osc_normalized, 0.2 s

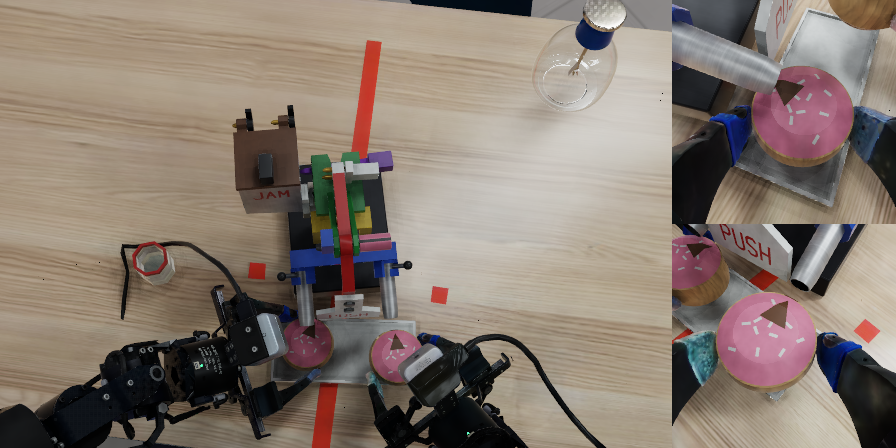R 201 -74 56, 62 56 -54, 68 -73 3, 60. L 207 27 33, 39 -78 -50, -90 -44 -1, 60. Camera 60 -25 895, 32 4 -95, 12 -99 0

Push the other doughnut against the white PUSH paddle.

[0.000, 0.000, 0.000, 0.000, 0.000, 0.000, -0.27, 0.001, 0.004, 0.000, 0.000, 0.000, 0.000, -0.26]
